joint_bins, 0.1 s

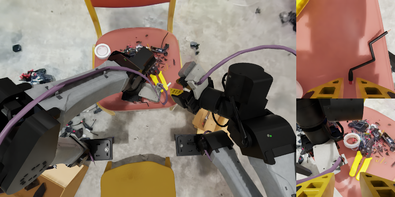R joints 11 37 34 -41 -32 -25, 191 -105 186, 51 63 -59, 77 -64 -3, 29. L joints -41 101 57 -44 7 64, 211 19 23, -5 -12 -99, -97 26 1, 14. Camera 76 -4 607, 19 -3 -98, -5 -100 2

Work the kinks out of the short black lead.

128 128 128 128 128 128 76 128 128 128 128 128 128 40
